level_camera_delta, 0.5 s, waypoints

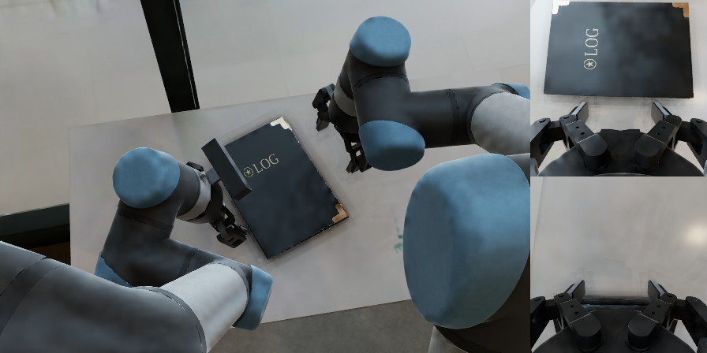R 123 989 474, -10 99 -6, 53 0 -85, 85. L -63 998 363, 31 93 19, 52 0 -86, 85. Camera 1029, 0 92 39, 100 0 0

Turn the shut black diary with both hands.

R493521500 L490510497500500498500
